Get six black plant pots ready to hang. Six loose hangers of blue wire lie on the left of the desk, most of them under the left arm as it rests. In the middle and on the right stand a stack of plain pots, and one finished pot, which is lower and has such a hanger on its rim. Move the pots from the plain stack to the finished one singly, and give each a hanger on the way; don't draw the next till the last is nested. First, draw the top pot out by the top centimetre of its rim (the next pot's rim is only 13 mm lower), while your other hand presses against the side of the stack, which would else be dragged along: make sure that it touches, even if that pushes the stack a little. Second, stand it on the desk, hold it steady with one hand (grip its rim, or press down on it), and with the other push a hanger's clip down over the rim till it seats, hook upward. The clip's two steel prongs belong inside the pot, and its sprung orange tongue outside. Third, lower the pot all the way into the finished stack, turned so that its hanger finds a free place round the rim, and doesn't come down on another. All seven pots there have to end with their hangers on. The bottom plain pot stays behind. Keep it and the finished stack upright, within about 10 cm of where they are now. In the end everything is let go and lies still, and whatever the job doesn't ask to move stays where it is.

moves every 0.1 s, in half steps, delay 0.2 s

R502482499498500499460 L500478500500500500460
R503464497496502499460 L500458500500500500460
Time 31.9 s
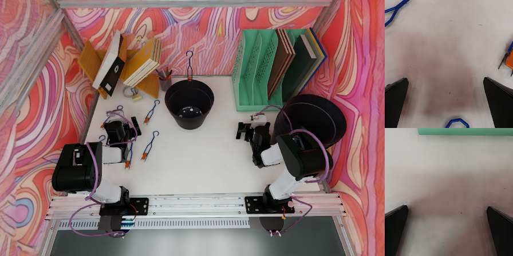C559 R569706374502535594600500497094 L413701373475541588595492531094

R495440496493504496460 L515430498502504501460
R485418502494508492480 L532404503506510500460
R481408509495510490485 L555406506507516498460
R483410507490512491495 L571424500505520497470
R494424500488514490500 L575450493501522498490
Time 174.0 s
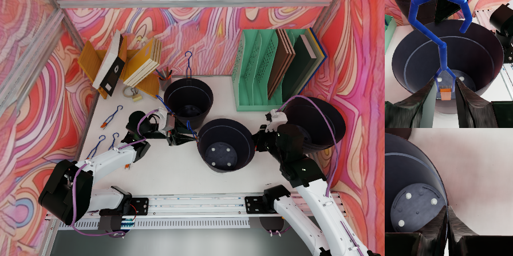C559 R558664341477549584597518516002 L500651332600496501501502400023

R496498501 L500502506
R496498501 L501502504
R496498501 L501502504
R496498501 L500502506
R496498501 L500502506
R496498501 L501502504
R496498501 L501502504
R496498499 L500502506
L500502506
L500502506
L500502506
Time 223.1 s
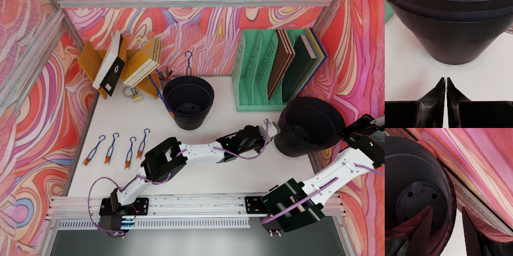C559 R640645333554551566569519430036 L582678342588522543545495411003

R501490504 L516456488503506489500
R501490502 L516456488503506489500
R501490502 L516456488503506489500
R501490502 L516456488503504489500
R501490502 L516456488503504489500
R501490502 L516456490503504489500
R501490504 L515456492503504489500
R501492504 L514456494503504489500
R501492502 L514456494503504489500
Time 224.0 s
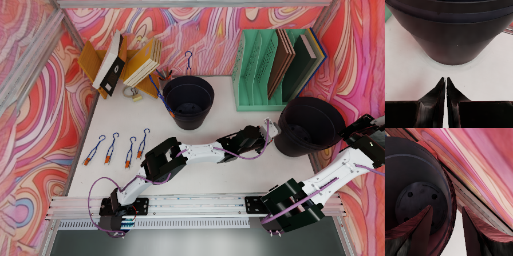C559 R640645333554551567569519430036 L583678341588522542544495410003

R501492502 L514458496503504490500
R499492502 L514458496503504490500
R499492502 L514458496503502490500
R499492502 L512464495503502490500
R499492502 L510468495502502492500
R499492502 L510468495502502492500
R499492502 L510468495502502492500
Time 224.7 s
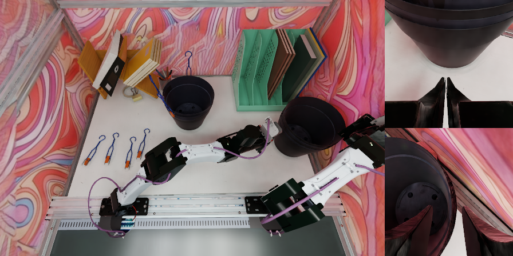C559 R640645333554551567569519430036 L583676341589521542544494410003

R499492502 L510468495502502492500
R501492502 L510468495502502492500
R501494502 L510470495502502492500
R502496501 L507476496502502494500
L503482497
L502488499
L502488499
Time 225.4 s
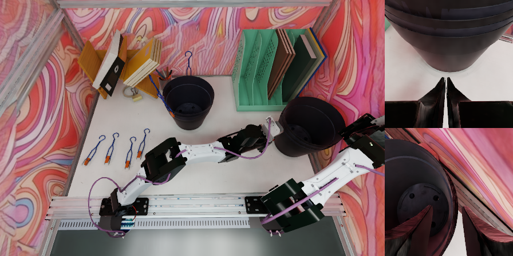C559 R640644334554550567569520430036 L584674341589519541543494410003

R503504503 L510488501
R505510506 L518488503
R506518508 L526490504
R506526508 L526502504
R506534508 L525516501
R508534509 L524520503
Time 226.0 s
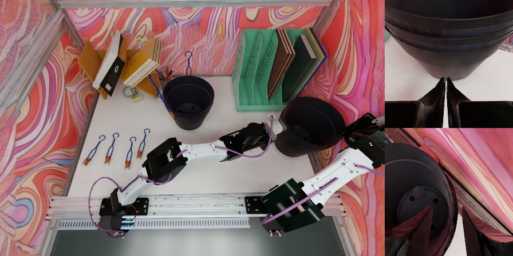C559 R641645334555549568569520430036 L588670342590515541543494410003

R506526508 L516520503
R505526506 L514516502
R503526503 L512514502
R503530503 L512510502
R502530501497502503492 L512510502
